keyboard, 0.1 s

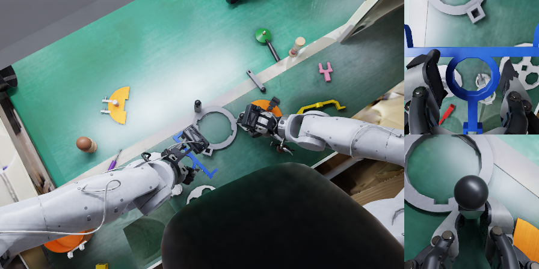R 129 1007 245, -78 57 25, 31 -1 95, 17. L -42 882 97, 32 89 32, 68 2 -73, 64. Camera 1037, 0 98 19, 100 0 0

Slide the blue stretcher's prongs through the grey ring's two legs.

R> x14 L> d8 f7 w10 q3 x12
